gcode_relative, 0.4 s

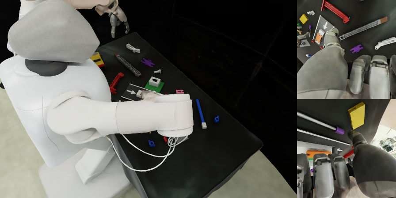R 333 -53 62, -17 26 -95, -84 -54 0, 48, tips -51 -68 201, -47 -126 200, -22 -78 97, -3 -80 91, 16 -85 80. L 453 335 258, -33 4 -94, 91 29 -30, 98, tips -59 44 196, -61 160 195, -25 78 97, -3 80 93, 15 86 83. Camera -18 -594 950, 36 49 -79, 80 -61 -1

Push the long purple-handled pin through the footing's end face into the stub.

T1 G91 G1 X-0.4 Y1.9 Z-5.5 A-0.2 B-0.3 C0.0 S31.7
T1 M100 (thumb) 2.0 -3.8 -0.7
T1 M100 (index) 1.3 3.3 -0.6
T2 G91 G1 X0.0 Y0.0 Z0.0 A0.0 B0.0 C0.0 S98.0
